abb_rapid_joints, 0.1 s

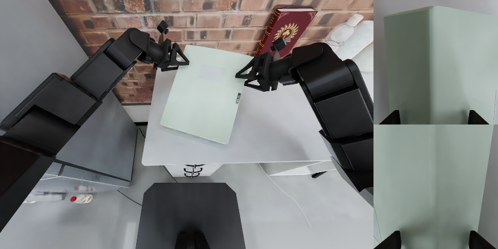R joints -33 37 26 -116 -82 -51 64, 569 -170 132, 47 58 -66, 2 -76 -65, 51. L joints 52 -27 -47 84 93 10 -58, 648 40 134, 23 -81 -53, -48 -57 66, 51. Torso joints 120. Base. Camera 220 25 422, 50 0 -86, 0 -100 0
T_ROB_R: MoveAbsJ [-33.3,37.1,26.1,-115.6,-81.7,-50.5,64.5], vmax, fine, tool0;
T_ROB_R: g_MoveTo 50.8;
T_ROB_L: MoveAbsJ [51.7,-27.0,-47.2,84.4,93.3,9.5,-58.0], vmax, fine, tool0;
T_ROB_L: g_MoveTo 50.7;
Set_torso [120.0];
Set_base [0.0,0.0,0.0];

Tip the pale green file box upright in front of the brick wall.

T_ROB_R: MoveAbsJ [-36.3,37.3,27.8,-116.1,-78.7,-46.9,63.0], vmax, fine, tool0;
T_ROB_R: g_MoveTo 48.8;
T_ROB_L: MoveAbsJ [51.3,-28.3,-45.2,87.0,90.9,7.1,-53.8], vmax, fine, tool0;
T_ROB_L: g_MoveTo 49.1;
Set_base [-0.2,0.0,0.0];
